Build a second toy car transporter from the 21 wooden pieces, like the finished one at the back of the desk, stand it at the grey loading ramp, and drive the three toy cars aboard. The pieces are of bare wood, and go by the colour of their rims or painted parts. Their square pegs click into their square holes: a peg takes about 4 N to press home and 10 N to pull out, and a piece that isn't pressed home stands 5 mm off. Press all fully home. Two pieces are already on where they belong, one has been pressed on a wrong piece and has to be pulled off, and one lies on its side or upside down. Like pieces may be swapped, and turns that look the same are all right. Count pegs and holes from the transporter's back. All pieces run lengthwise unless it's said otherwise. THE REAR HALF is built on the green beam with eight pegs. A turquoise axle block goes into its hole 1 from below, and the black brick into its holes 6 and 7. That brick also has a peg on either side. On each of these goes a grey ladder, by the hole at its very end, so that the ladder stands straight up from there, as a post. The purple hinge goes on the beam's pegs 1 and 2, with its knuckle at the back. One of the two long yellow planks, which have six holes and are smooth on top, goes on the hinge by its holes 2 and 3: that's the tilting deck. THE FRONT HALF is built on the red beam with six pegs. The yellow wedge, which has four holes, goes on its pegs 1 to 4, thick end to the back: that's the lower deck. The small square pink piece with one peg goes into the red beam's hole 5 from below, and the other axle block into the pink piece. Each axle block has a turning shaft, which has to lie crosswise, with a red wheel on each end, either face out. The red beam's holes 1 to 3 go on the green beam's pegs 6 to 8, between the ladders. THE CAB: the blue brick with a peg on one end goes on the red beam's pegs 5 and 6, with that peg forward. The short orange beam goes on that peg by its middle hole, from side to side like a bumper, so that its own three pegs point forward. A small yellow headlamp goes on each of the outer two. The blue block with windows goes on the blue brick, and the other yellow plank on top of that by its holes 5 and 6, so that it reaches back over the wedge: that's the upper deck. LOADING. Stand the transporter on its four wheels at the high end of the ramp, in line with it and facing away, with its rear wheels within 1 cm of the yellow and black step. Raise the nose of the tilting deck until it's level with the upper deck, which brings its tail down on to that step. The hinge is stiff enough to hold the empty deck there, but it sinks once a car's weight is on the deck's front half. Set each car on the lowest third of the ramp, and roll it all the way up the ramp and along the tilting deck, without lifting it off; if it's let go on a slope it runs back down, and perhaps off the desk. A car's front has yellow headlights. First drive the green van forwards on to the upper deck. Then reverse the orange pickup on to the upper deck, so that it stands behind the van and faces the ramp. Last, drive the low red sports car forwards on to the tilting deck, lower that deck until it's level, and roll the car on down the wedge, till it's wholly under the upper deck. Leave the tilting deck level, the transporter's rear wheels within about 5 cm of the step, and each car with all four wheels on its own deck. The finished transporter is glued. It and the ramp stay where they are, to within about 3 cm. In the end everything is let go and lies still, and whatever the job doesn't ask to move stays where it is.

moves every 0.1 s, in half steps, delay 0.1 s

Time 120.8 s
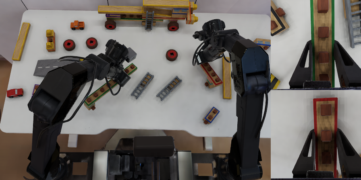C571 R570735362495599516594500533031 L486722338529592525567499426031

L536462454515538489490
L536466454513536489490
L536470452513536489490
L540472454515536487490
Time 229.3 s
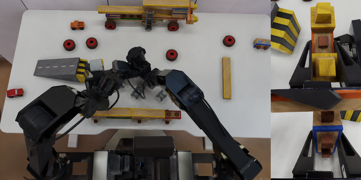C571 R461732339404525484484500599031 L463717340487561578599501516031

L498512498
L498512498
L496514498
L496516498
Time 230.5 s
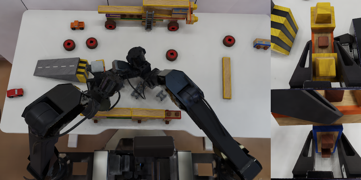C571 R461732339404525484484500599031 L463719341487559579599500516031

L496510496
L496508496
L496508496
L498508496
L496508496
L496508496
L498506496
L498506496
L498506496
L498506496
L498506496
L498506496
L498506496
L498506496
L498506498
L494500500
L490496502
L494502500
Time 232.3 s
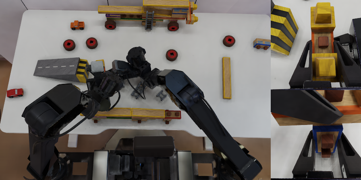C571 R461732339404525484484500599031 L463719341487560579599500516031

L494506500
L500500494
L508496490
L504502492
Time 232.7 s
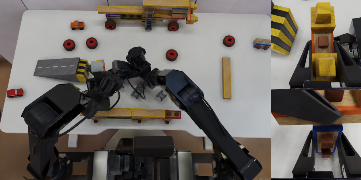C571 R461732339404525484484500599031 L463719341487560579599500516031

L502506496
L496500496
L490496494
L494500496
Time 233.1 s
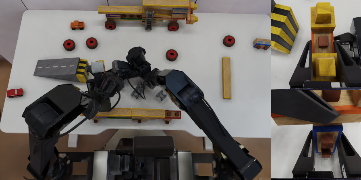C571 R461732339404525484484500599031 L463719341486560579599501516031

L496506498
L502502506
L506498510
L507496512
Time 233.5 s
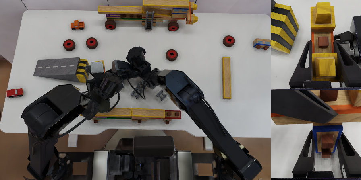C571 R461732339404525484484500599031 L463719340487560579599501516031

L506500508
L504506506
L500502502
L498498498
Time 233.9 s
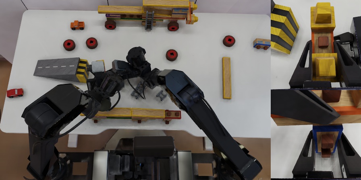C571 R461732339404525485484500599031 L464719341486560579599502516031

L498502498
L498506498
L498506498
L498506498
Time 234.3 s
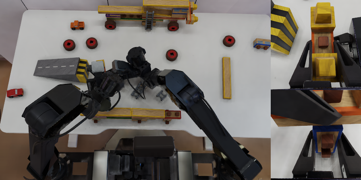C571 R461732339404525485484500599031 L464719341487559579599501516031

L498506498
L498506498
L498506498
L498506498
L498506498
L498506498
L498506498
L498506498
L498506498
L498506498
L498506498
L494482498
L492458498
L478454497
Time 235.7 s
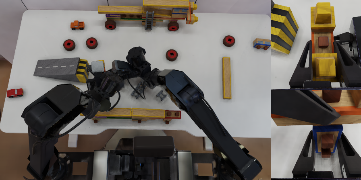C571 R461732339404525485484500599031 L463719340486561578599503515031

L474452505506498496490
L473454511510496492490
L479458511512498493490
L485462511512498493490
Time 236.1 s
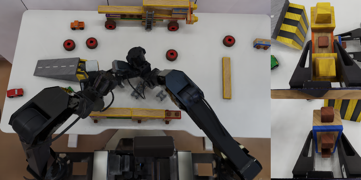C571 R461732339404525485484500599031 L457717338485564575599506515031

L495464512510498492490
L497470514510498492490
L495476514512498495490
L493480514512498495490
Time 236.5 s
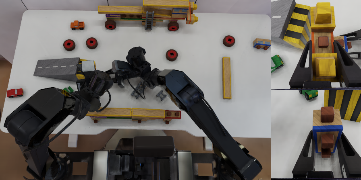C571 R461732339404525485484500599031 L455716338485564575599505515031

L493484512510498494490
L495484514510498494490
L499480514510498494490
L503476514510498494490
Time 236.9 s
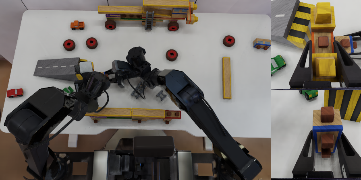C571 R461732339404525485484500599031 L453718337485564576599505515031

L505472514510498494490
L507472514510498494490
L507472514510500492490
L507472516510500492490
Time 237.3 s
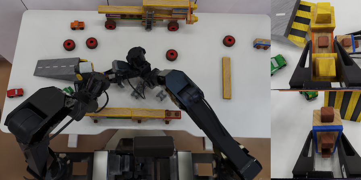C571 R461732339404525485484500599031 L453718337485564575599505515031

L503476512508498494490
L502486508506498498490
L502492504
L502496502
